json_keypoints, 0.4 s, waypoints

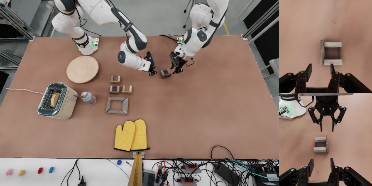R 339 143 152, -19 65 -74, 96 28 0, 44. L 308 309 98, 7 -25 -97, -97 -26 0, 48. Camera 828 28 931, -35 -1 -94, 0 100 -1
{"right": {"points": [361.4, 65.0, 240.3, 307.8, 134.0, 152.0, 369.4, 152.2, 152.1]}, "left": {"points": [299.4, 339.3, 213.7, 275.1, 300.6, 97.7, 340.6, 318.3, 97.9]}}

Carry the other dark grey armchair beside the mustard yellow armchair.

{"right": {"points": [361.4, 111.5, 194.6, 308.0, 183.9, 109.0, 369.7, 201.1, 108.9]}, "left": {"points": [301.4, 339.4, 211.8, 276.8, 301.1, 95.6, 342.8, 319.2, 95.8]}}
